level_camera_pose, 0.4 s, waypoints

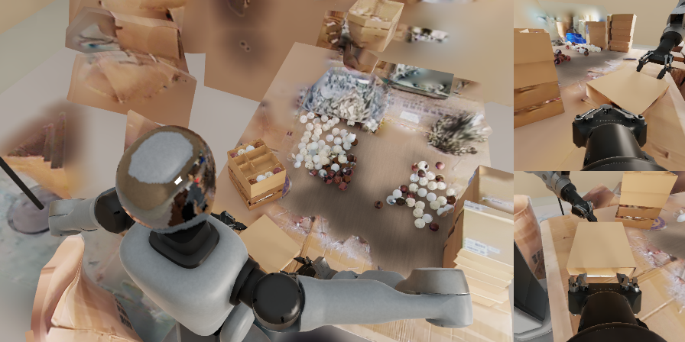R 112 1237 540, -51 66 55, 74 1 68, 71. L -41 1236 694, 89 45 -1, 1 -5 -100, 0. Camera 1273, 0 78 62, 100 0 0
R528809385449566555574501568071 L490809423589545499501495400000

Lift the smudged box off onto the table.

R527810386448564557574500567070 L491810422590544497499494400000
